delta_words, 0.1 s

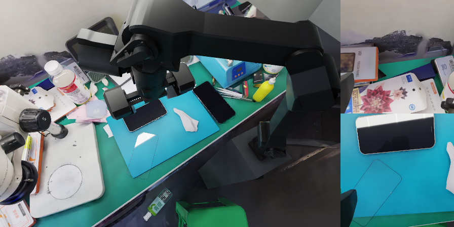R -46 402 214, -8 99 13, 91 2 42, 86. L -409 280 194, -37 56 74, 90 2 44, 86. Camera 595, 0 91 42, 100 0 0

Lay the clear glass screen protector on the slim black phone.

R left 27 down 39 near 37 tipnear 7 tipright 3 open 1 L right 0 tipaway 0 open 1
